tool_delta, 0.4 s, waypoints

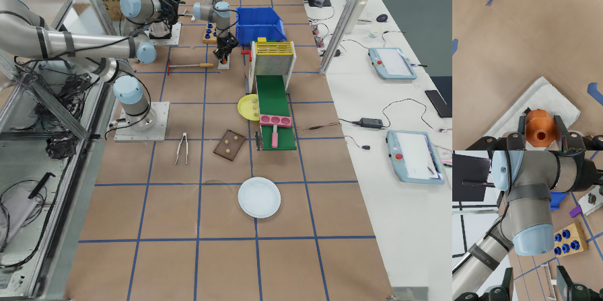R -213 633 1143, 51 44 74, -25 90 -36, 48. L -20 962 1185, 0 100 0, -76 0 -65, 32. Camera 998, 0 87 50, 100 1 0

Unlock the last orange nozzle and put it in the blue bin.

R500500500500500500501 L500501501500499400468
